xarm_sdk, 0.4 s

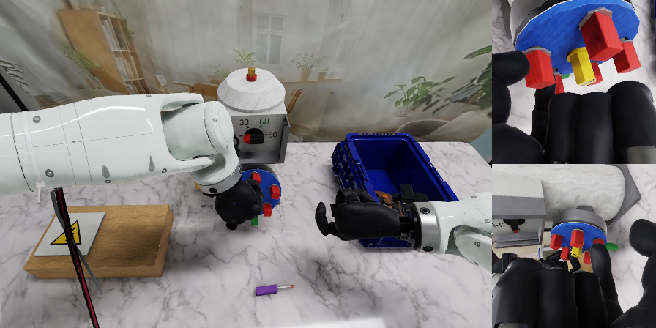R 455 -194 177, 68 14 -72, 0 -98 -19, 29, tips -17 -137 198, -6 -169 192, -30 -138 95, -13 -136 83, 2 -128 80. L 498 20 157, 73 20 -65, -40 -65 -65, 17, tips -28 155 183, -19 168 178, -29 139 86, -18 136 76, 1 130 70. Camera 166 -11 624, 68 0 -73, 0 -100 0
right.set_servo_cartesian([455.1, -194.3, 177.4, -165.1, -42.2, -10.1])
right.set_gripper_position(272)
right.move_thumb(-17.3, -137.5, 197.5)
right.move_index(-5.7, -169.4, 191.5)
right.move_middle(-29.7, -137.6, 94.6)
right.move_ring(-13.3, -136.4, 82.5)
right.move_little(1.9, -128.4, 80.2)
left.set_servo_cartesian([498.5, 20.3, 157.3, -135.2, -23.0, -53.0])
left.set_gripper_position(151)
left.move_thumb(-28.1, 154.8, 182.6)
left.move_index(-18.6, 167.7, 177.8)
left.move_middle(-29.0, 139.1, 85.7)
left.move_ring(-17.9, 136.1, 75.8)
left.move_little(1.1, 130.4, 69.7)

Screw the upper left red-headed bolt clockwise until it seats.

right.set_servo_cartesian([454.8, -194.2, 177.2, -165.1, -42.2, -10.1])
right.set_gripper_position(311)
right.move_index(-5.7, -169.3, 191.4)
right.move_little(1.8, -128.5, 80.1)
left.set_servo_cartesian([479.5, 22.8, 158.0, -145.8, -33.3, -42.4])
left.set_gripper_position(255)
left.move_thumb(-31.5, 151.2, 184.6)
left.move_index(-21.7, 173.1, 180.9)
left.move_little(1.0, 130.5, 69.6)
